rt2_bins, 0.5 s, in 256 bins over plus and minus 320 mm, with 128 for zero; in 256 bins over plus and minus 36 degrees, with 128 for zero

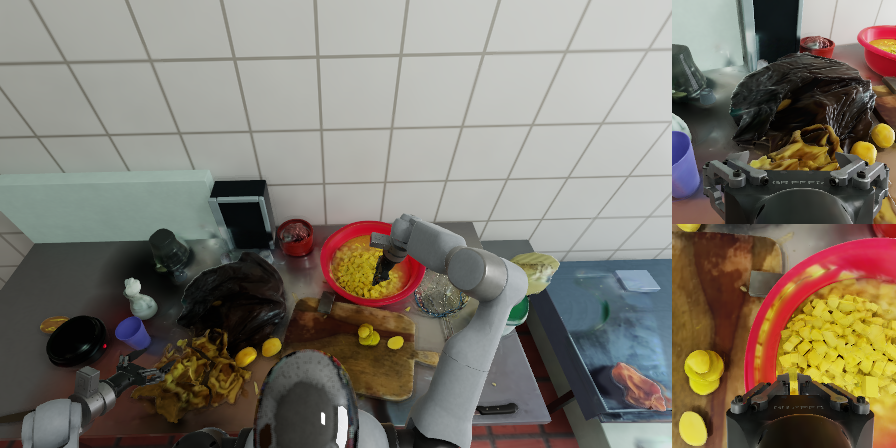R 542 -179 141, 4 27 -96, 99 -16 0, 10. L 294 468 184, 75 -30 -59, -35 -93 2, 102. Camera -116 -41 1173, 68 -1 -74, -3 -100 -1

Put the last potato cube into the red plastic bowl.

0 133 125 114 128 128 128 237 128 128 128 128 128 128 0
